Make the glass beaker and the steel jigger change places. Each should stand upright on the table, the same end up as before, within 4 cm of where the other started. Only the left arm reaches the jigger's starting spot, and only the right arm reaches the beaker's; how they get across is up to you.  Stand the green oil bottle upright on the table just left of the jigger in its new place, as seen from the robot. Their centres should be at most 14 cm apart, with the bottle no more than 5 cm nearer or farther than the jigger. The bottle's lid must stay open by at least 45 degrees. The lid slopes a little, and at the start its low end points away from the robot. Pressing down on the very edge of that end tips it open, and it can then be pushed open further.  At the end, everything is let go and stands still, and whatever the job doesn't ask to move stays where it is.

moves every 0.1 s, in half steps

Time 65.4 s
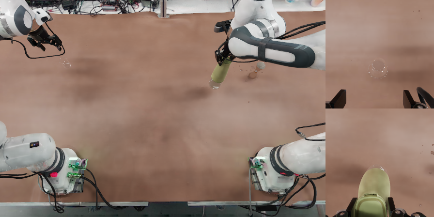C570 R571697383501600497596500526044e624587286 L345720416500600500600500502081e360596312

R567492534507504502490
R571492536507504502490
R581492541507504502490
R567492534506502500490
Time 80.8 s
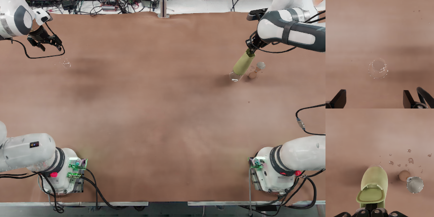C570 R605698399501600500598499520000e628587288 L345720416500600500600500502081e360596312

R503434470
R503394470498500501540
R502362475501500502540
R500350482501500502540
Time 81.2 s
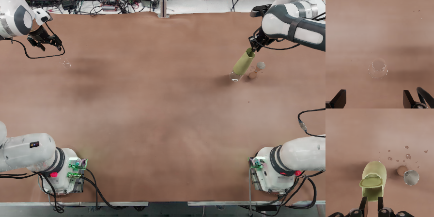C570 R606688396501600500598499520021e629586284 L345720416500600500600500502081e360596312

R499352487501500502540
R498394489500500503540
R498432491500500503540
R498462491498500504534
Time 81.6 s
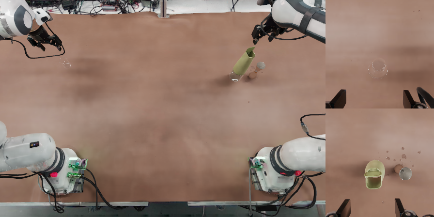C570 R606676396502600501598498520070e629586279 L345720416500600500600500502081e360596312

R498476491497500503522
R498476491497500503510
R498476491
R499476493
R498476494
R498476494
R498476494
R498476494
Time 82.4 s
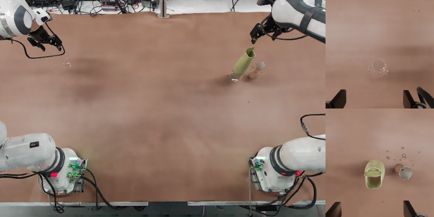C570 R606676396502600501598498520086e629586279 L345720416500600500600500502081e360596312

R498476494
R498476494
R497480497
R499486496
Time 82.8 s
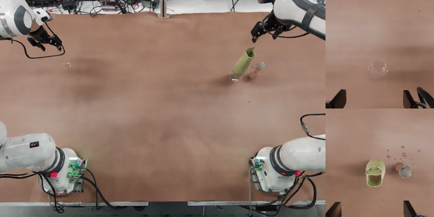C570 R606673395501600500598499519086e629586279 L345720416500600500600500502081e360596312

R499492496
R499494496
R499496496
R499496496
R499496496
R499496496
R499496496
R500496494
R500496494
R502496496
R502496496
R500496497
R500498497
R500498497
R500498497
R500498497
R500498497
R500498497
hold
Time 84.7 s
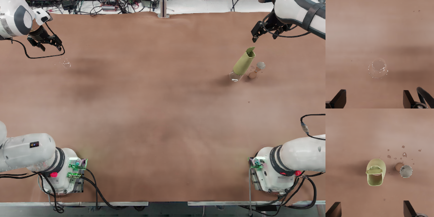C570 R606673395501600500598500519086e629586278 L345720416500600500600500502081e360596312

hold
hold
hold
hold
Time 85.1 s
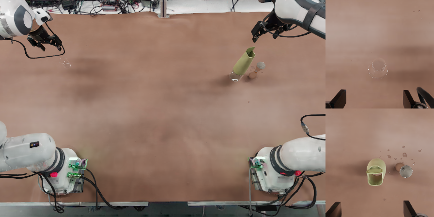C570 R606672395500600500598500520086e629586278 L345720416500600500600500502081e360596312

done
